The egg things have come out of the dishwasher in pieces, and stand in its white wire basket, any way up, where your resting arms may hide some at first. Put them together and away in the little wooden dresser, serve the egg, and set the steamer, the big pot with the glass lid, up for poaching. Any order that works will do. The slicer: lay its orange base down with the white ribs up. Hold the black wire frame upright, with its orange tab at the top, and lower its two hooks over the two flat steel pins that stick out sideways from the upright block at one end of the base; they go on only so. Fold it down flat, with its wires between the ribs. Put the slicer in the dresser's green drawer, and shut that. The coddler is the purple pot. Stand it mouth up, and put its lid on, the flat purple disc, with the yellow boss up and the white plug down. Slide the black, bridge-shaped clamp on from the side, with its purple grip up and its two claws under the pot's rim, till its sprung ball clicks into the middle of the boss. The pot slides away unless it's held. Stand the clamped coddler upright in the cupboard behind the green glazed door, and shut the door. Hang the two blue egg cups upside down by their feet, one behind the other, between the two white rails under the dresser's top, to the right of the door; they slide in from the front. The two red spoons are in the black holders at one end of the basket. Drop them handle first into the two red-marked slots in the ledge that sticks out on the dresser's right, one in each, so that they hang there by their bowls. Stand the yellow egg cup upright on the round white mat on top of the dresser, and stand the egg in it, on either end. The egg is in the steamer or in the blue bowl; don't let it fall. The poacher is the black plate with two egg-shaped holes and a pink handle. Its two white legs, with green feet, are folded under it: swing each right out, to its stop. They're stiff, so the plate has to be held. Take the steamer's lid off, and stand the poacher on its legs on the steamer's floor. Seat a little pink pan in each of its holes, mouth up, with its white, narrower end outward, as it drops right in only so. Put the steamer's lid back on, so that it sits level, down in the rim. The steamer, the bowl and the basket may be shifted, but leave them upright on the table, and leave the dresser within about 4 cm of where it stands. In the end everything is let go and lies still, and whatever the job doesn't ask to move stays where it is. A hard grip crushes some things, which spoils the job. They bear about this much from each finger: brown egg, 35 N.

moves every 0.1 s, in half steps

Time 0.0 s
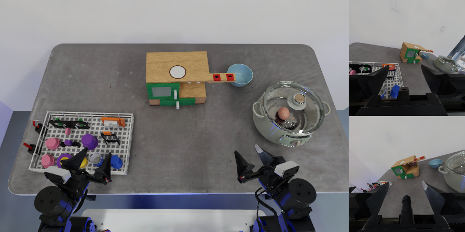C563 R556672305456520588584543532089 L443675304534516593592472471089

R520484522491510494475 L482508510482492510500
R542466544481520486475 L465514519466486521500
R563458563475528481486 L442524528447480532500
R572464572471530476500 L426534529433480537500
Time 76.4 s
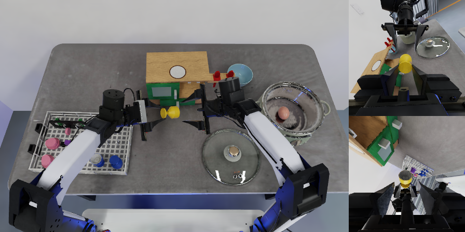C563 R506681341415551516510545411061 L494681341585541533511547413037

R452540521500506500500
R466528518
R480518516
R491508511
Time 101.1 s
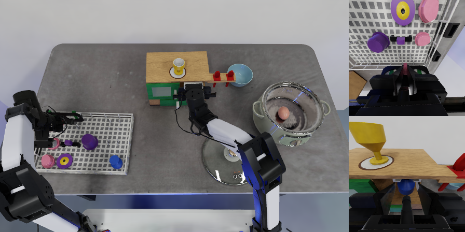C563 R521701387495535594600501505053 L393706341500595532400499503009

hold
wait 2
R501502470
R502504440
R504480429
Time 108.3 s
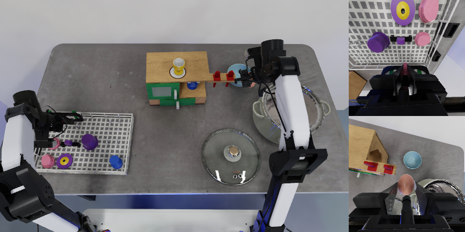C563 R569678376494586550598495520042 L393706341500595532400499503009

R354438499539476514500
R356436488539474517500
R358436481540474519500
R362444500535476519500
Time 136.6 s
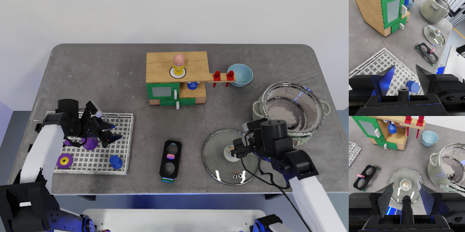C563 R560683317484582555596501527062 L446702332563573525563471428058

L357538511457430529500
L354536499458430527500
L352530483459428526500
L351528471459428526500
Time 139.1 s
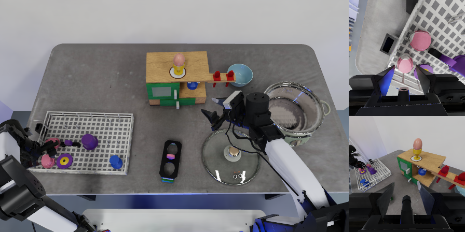C563 R528677348428541556565511575062 L377726311499600501588500548058

R435474533549450522500
R443482515550448519500 L501500502500500500460
R450488505550448516500 L501500502500500500460
R460500491551450514500 L500500500500500500460
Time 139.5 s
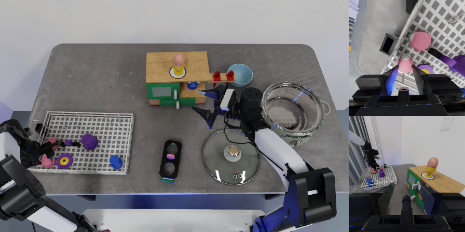C563 R518675351409517538537493592062 L377726311499600501587500548040

R466506482552450513500 L500500500500500500461
R474518469556450510500 L500500500500500500461
R480530460554450509500 L500500500500500500461
R490532458549456505500 L500482500
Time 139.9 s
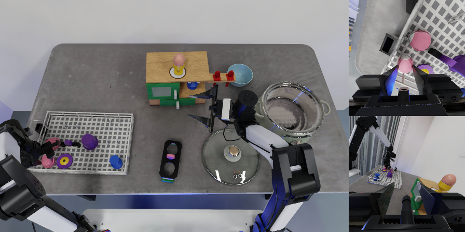C563 R513679346401502511509463592062 L377726311499600501587500548040

R496536459541462503500 L500462500
R500522476523478501500 L501426502
R500512490510492500500 L502400503503502501490
R501504502 L521428548519514499490
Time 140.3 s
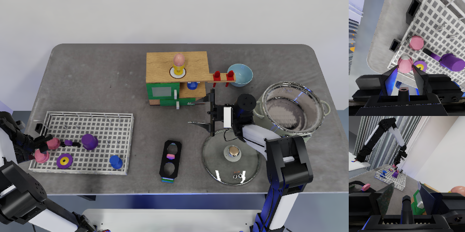C563 R513682342400500498498449586062 L376713313498600503588500548040

R502504503 L539470592534526496490
R501506504 L561496631549538493490
R499506503 L564496643554542494490
R499506503 L576488642556546493490
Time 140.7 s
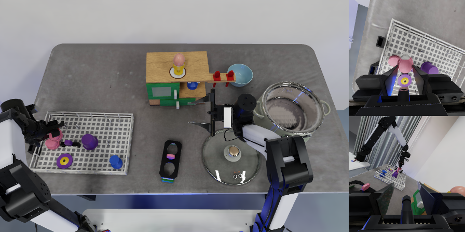C563 R513682342400500498498449586062 L388711335505595530596487525040

R501504502 L585480638558546492490
L599470626558548492490
L608462618558550492490
L616454602558554492490
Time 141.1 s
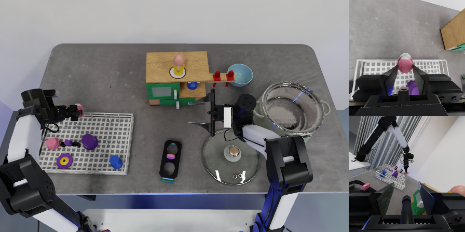C563 R513682342400500498498449586062 L407706357523580556597480489040

L623448590558554492490
L632442572556556490490
L638438560556556490490
L642436541556558490490
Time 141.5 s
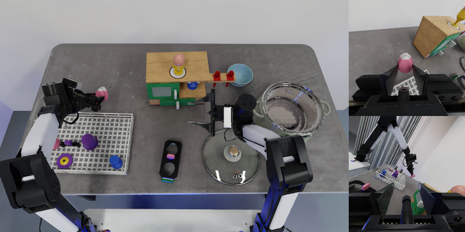C563 R513682342400500498498450586062 L432697370549557567586484451040

L644434525556558490490
L644432505556560490490
L643430489556560490490
L639432470556562490490
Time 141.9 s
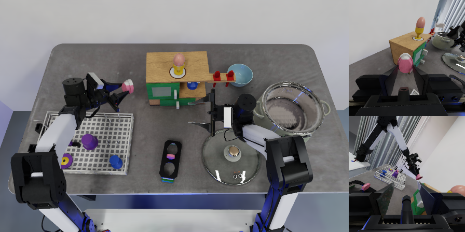C563 R513682342400500498498450586062 L459686370575531558561501421040

L635436456555562489490
L628450439555560489490
L620464427555560489490
L610490412555560489490
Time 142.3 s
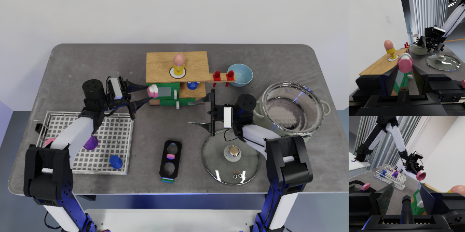C563 R513682342400500498498450586062 L483679359594510532528526408040

L600512402555560489490
L577522408546550490490
L556518420539540493490
L525508456524522496490
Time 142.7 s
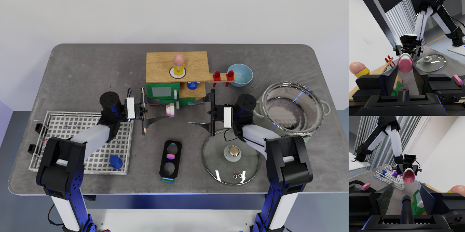C563 R513682342400500498498450586062 L497683343600500504503549413040

L508502483511508498490
hold
hold
hold
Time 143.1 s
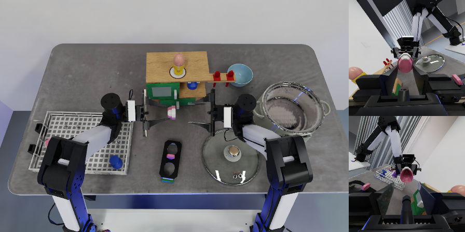C563 R513682342400500498498450586062 L498683342600499502502552414040

hold
R476500500
R452500501502500503500
R436498503503500505500
R437494504506502505500
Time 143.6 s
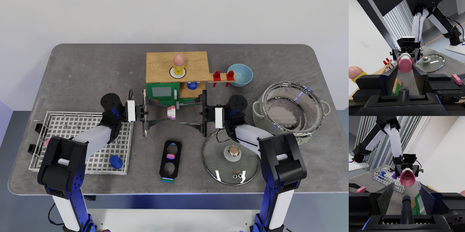C563 R505683342400499497498450587062 L498683342600499502502551414040

R457492505505502504500
R475492505
R491494504
R495496503
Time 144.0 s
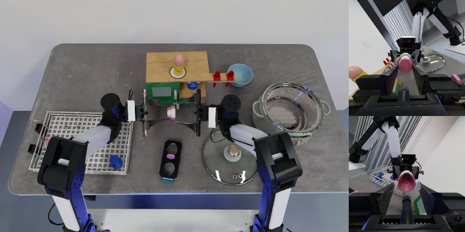C563 R501683342400498498499449586062 L498683342600499502502551414040

R497498502503500501460
R497498502503500501460
R497496499503500501460
R497496499503500501460
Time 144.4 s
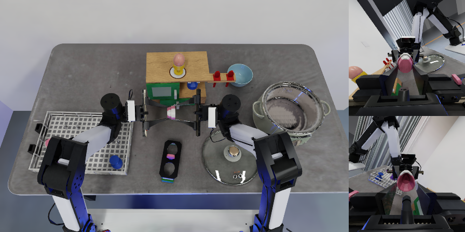C563 R501683342400498498499449586049 L498683342600499502502551414040

R497496499503500501460
hold
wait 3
L502500499500500500516
L502500499500500500516
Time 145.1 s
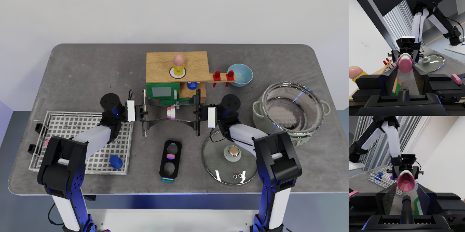C563 R500683342400498498499449586049 L498683342600499502502551414047

L502500499500500500514
R504500502
R505500504
R504500502
